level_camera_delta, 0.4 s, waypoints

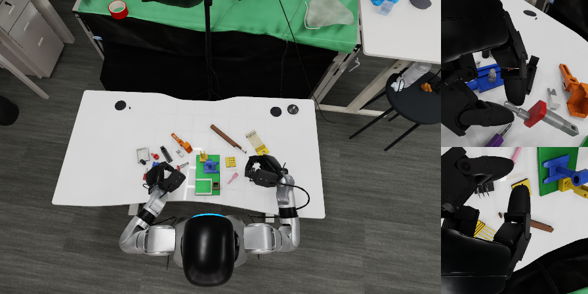R 109 938 249, -67 72 -18, -35 -10 93, 18, tips 5 74 132, 3 99 127, -42 45 65. L -213 1024 269, 39 88 26, 36 11 -93, 9, tips 16 -78 123, 15 -92 128, -36 -43 61. Camera 1091, 0 93 36, 100 0 0

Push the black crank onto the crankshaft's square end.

R538476480498511502506t500500500 L535490525500550476491i500500500
